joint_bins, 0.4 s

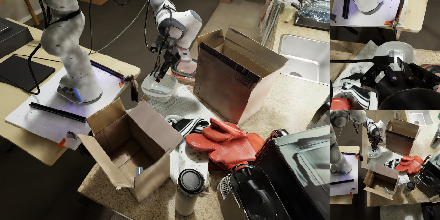R joints 20 11 10 -139 -3 124 27, 311 179 130, -40 -23 -89, -14 97 -19, 40. Camera 652 -551 845, -25 59 -77, 92 39 0

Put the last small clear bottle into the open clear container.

125 116 124 127 130 122 125 118
